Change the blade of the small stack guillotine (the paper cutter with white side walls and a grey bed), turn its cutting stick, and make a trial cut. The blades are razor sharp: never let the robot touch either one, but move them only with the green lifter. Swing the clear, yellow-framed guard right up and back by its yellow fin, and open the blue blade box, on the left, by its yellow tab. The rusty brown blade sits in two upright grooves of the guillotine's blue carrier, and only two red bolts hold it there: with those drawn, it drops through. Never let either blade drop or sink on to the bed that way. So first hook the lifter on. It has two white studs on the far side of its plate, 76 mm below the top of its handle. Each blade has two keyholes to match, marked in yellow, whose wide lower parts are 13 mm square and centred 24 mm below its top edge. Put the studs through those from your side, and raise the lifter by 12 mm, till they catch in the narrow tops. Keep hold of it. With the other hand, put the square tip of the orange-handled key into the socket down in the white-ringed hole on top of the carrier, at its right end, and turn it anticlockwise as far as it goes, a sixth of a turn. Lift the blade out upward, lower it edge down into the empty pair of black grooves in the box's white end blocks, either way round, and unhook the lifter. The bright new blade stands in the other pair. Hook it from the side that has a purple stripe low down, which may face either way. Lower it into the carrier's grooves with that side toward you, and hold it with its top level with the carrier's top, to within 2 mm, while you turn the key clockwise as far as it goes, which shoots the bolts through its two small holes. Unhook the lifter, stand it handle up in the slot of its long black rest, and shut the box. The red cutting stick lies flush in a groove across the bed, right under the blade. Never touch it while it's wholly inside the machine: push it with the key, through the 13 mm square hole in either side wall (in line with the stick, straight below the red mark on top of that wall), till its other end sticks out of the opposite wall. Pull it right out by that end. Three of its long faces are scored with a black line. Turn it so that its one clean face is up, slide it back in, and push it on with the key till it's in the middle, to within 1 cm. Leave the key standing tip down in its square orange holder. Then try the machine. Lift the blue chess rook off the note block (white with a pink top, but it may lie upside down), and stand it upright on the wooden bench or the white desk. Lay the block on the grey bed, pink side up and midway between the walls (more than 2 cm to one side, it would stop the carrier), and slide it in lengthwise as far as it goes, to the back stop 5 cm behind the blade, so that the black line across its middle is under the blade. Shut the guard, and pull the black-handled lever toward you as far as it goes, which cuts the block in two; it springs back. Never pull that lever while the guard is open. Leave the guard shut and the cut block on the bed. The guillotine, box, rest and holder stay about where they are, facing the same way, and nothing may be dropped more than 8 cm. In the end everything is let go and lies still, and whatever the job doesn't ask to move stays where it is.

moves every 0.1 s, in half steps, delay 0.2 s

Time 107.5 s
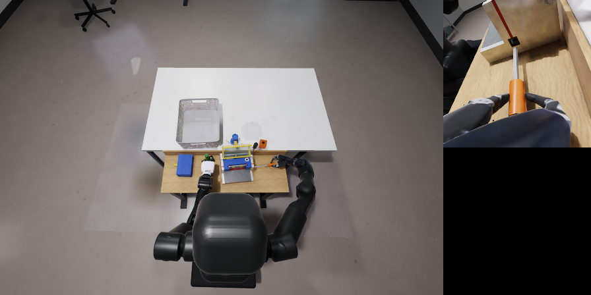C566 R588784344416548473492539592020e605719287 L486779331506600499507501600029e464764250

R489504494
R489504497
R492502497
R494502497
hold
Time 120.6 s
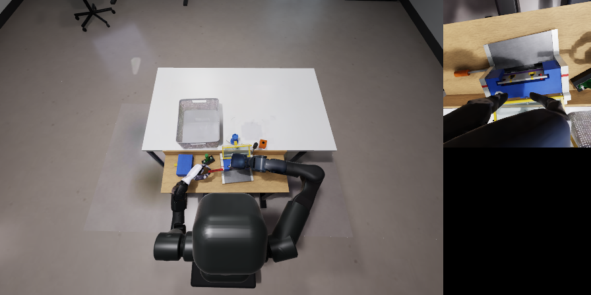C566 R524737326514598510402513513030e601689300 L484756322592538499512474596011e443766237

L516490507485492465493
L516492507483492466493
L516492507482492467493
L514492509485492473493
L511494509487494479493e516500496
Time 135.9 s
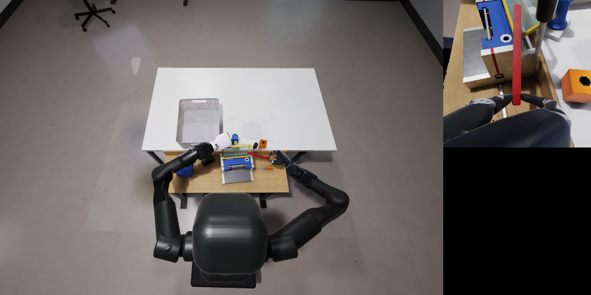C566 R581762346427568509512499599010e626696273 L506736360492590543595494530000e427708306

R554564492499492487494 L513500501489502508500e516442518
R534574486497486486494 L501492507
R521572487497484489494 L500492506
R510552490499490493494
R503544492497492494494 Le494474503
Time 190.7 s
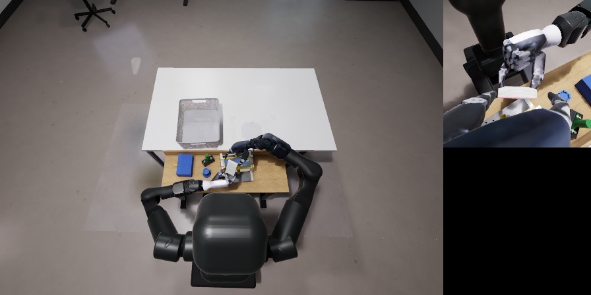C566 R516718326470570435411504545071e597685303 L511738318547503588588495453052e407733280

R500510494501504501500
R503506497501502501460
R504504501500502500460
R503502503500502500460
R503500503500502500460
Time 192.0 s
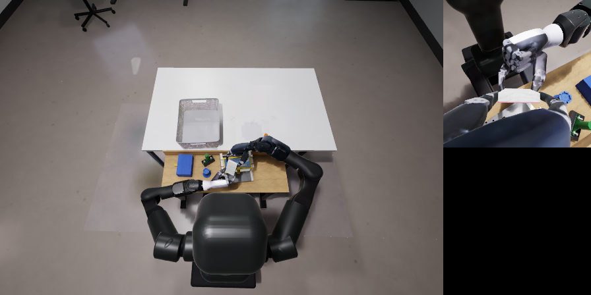C566 R516720325470570435411504546052e598686302 L511738318547503588588495453052e407733280

L500498500500500500516
hold
hold
hold
hold
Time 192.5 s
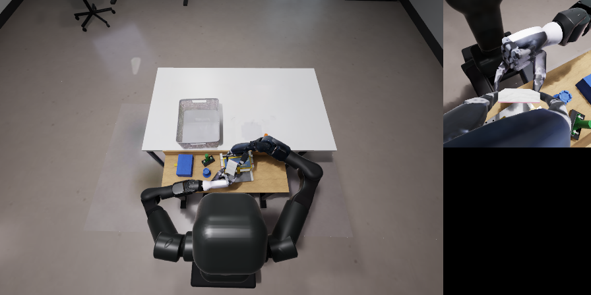C566 R516720325469570435412504547052e598686302 L511738318548503588588495453068e405733279

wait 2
L486502475
L472500449
L454504442
L442508448
L455506469
R523506497511496494490 L449506477e459496448
R545510494524492490490 L436506479e452492435
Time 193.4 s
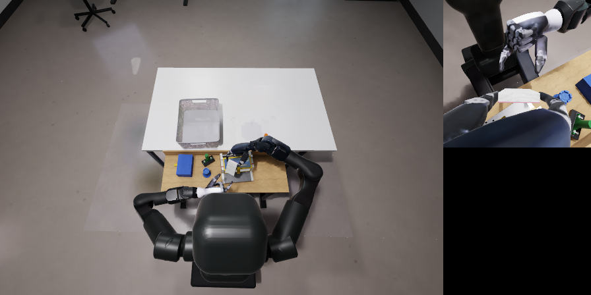C566 R517721325470571436412505546052e600685301 L501738306548503588588495452068e396731270

R547504493521492490490 L439508481
R550506496521494490490 L438512483
R557510497524492487490 L432508480
R548506494521494490490 L438510483e465486436
R555512499524496487490 L465510493e485506450
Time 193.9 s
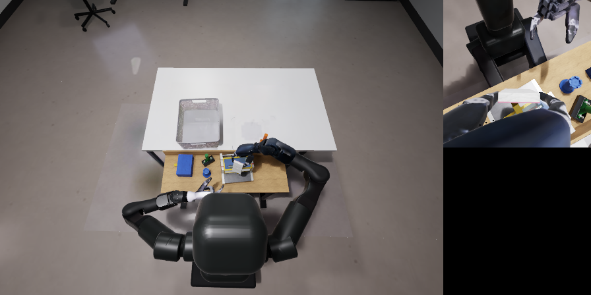C566 R526723324481584449409505541052e605683297 L488739302548502587587494452068e389729260

R566518499530494485490 L487508499
R576524500533494485490 L496506499
R576528500533494485490e550504451 L500502500
R550520496516498490490 Le507518482
R545522494516498490490 Le507522479
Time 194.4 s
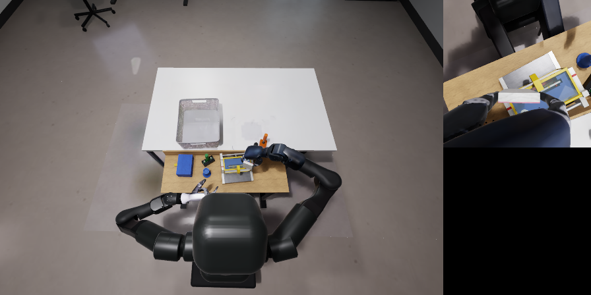C566 R541728326497597474407506537052e614681290 L484740301547502588588495453068e385728253

R555530499528494486490
R541522493517496492490
R541532487516496490490
R548542492525490486490
R551558478527486485490 Le507518482
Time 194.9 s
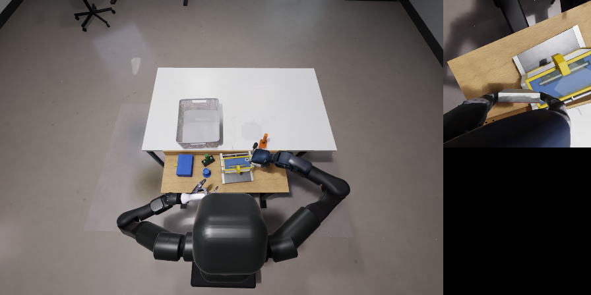C566 R551733327506600494407508535052e620683282 L484740301547502588588495453068e386730251

R551564469526486483490 Le509520480
R537568455521482485490
R528568449520480489490
R511568441518476490490
R504570434516474490490e514526469
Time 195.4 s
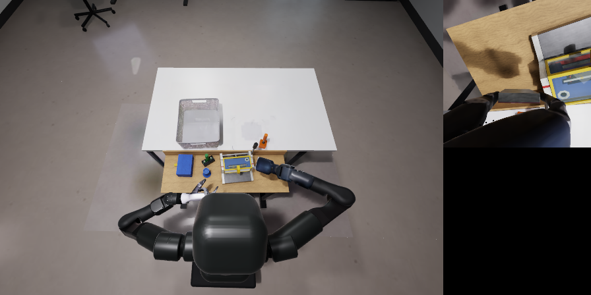C566 R561748322520594527403515520052e626689273 L484740301547502588588495453068e387733248

R486564432517472494490e510532473 Le507514487
R476552436520474500490 Le506514486
R480534455508484503490
R473540448507484504490
R459538456521478504490
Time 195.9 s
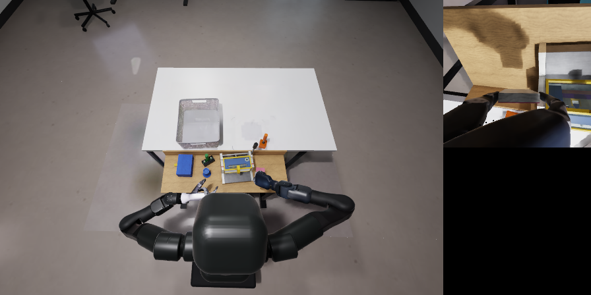C566 R559759310517586548402518503052e629698266 L484740301547503588588495453068e388734247

R444546446521478510490
R438548449523482514490
R434546459524486518490
R431550464524490518490 Le504510490
R432550474524494518490 Le504510490
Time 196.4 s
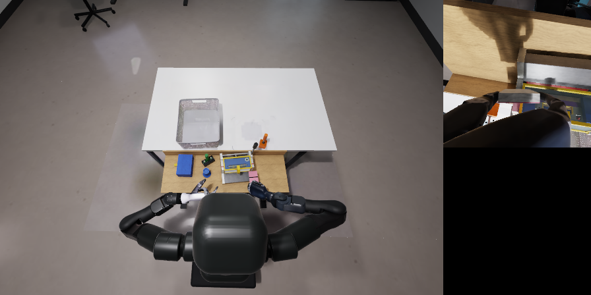C566 R548765305503571571401513491052e627711261 L484740301547503588588495453068e388734247

R438548477520498517490
R449540483514498514490e465584456
R458534486508500511490e468572453
R468532484507502507490
R472532483506500506490
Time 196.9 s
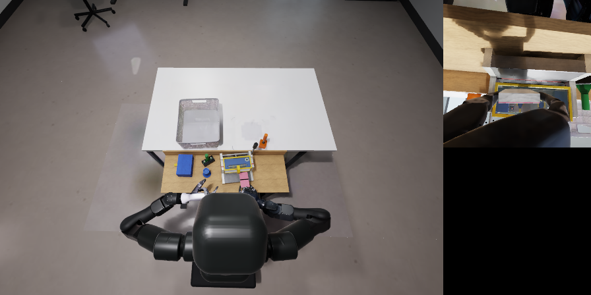C566 R537772303495553584401505490052e620729254 L484740301547503588588495453068e388735246

R475520491504500507490
R479514496504500507490e479536467
R479510496506500506490e479536462
R483520489503500503490
R480522486501498504490
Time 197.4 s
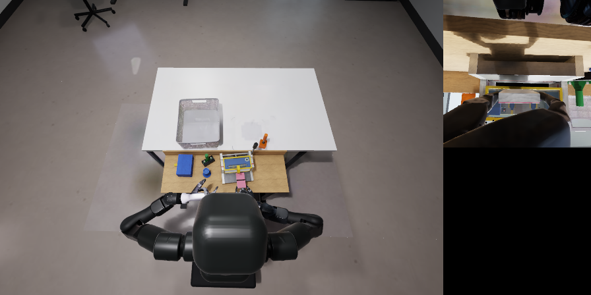C566 R533776303493547588400502491052e615737248 L483740301547503588588495453068e388735246

R484512493504500504490
R489506494e487518476
R493502496e492512480 Le504506493
R496504493 Le504506493
R496504493
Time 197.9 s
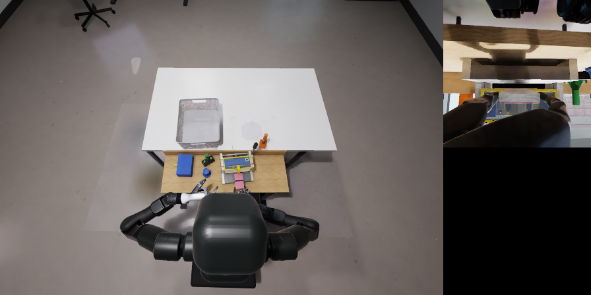C566 R531778302492544589400501491052e612742244 L484740301547503588588495453068e389736246

R497502497
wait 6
R499510501
R499518504503498500490
R499520507506498500490
R499518510e484518482
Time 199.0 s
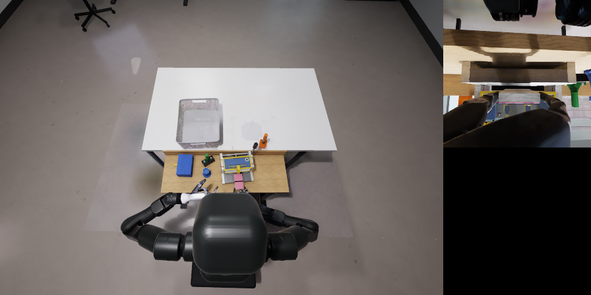C566 R530781301491545589401501490052e611743243 L484740301547503588588495453068e389736245

R497510520503500500490e483518483
R497508523
R496506524
R497504531503500500490
R498504538506500500490e482514507
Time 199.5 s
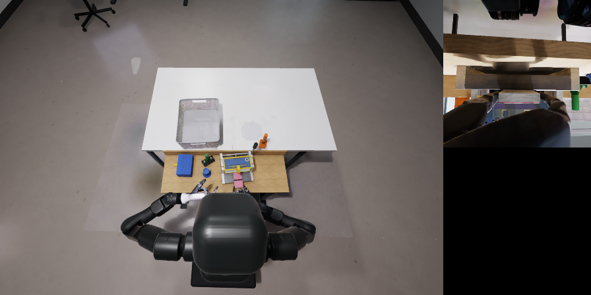C566 R529783306490542590401501488052e608746242 L484740301547503588588495453068e389736245

R497502542e480516506
R494502542
R491502542
R497504534
R500504534
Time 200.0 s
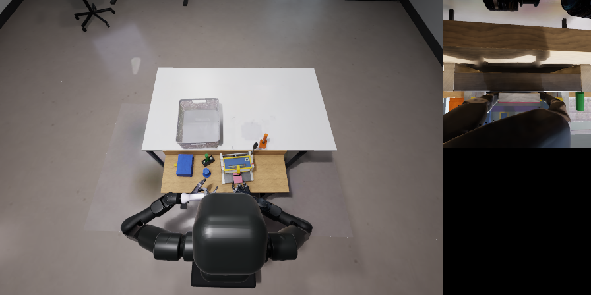C566 R528783315489540591401500488052e604748245 L484740301547503588588495453069e389736245

R500504534e483510508
R501504535e482512507
R500506523
R497504514
R500504517
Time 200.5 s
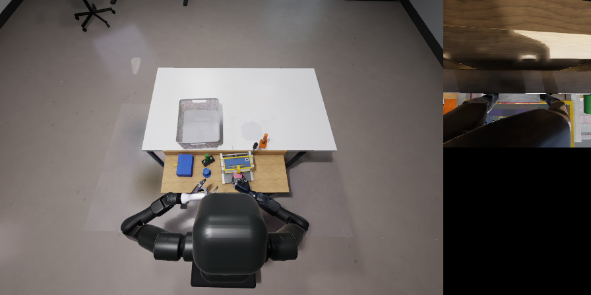C566 R528783321490540591401501489052e602749248 L484740301547503588588495453069e389736245

R500504520
R501504516
R503504517
R504504518e489508500
R504504516e489508497
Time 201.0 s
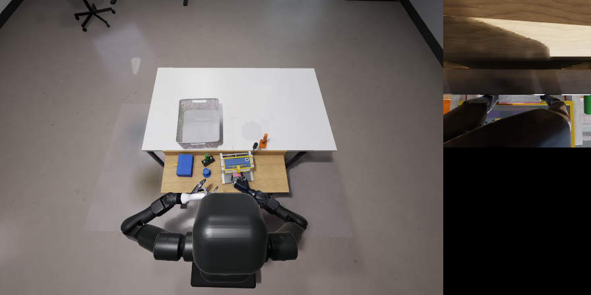C566 R527783324489540591401501488052e601750249 L484740301547503588588495453069e389736245

R503504508
R501504507
R503506506
R503506506
R503504506
R503504506
R503504506
R503504506
R503506506
R503504506
R503504506
R503504506
R503504506
R503504506
R503504506
R503504506501502499516
R503504506501502499516
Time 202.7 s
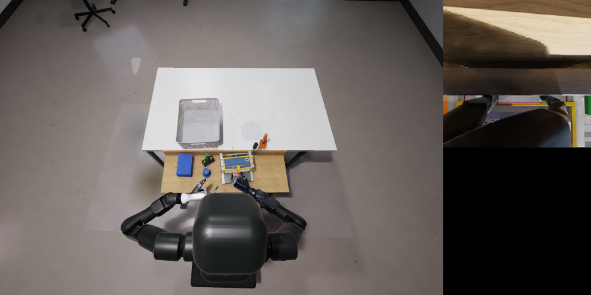C566 R527783324489540591401500488052e600751249 L484740301547503588588495453069e389736245

R503504506501502499512
R501504504
R503504503
R503504503
R501504501
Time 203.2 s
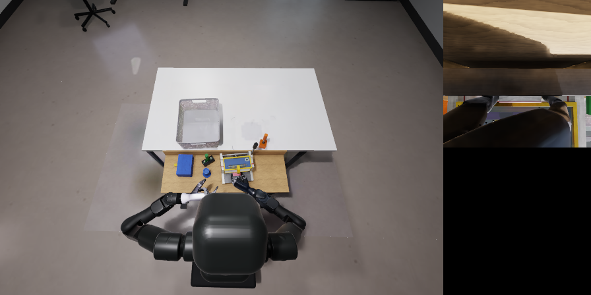C566 R527783325489539591401500488057e599751249 L484740301547503588588495453069e389736245

R507492479
R511482455
R528472446491504506487
R548470452483508508487
R571472475479510510494
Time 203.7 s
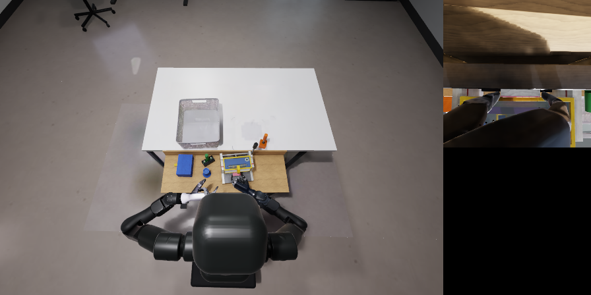C566 R530780319491543590400498491054e604748245 L484740301547503588588495453069e389736245

R581476493476512513500
R564482499484508507500
R558482499482508507500
R564480502472514511500
R568472509472516511500
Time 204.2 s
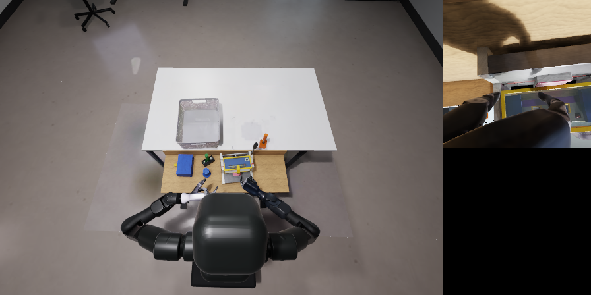C566 R543778318494559581401488502051e613741241 L484740301547503588588495453069e389736245

R565472509472514511500
R558472513472514511500
R555468519473516510500
R549464524475516511500
R544462527473516513500
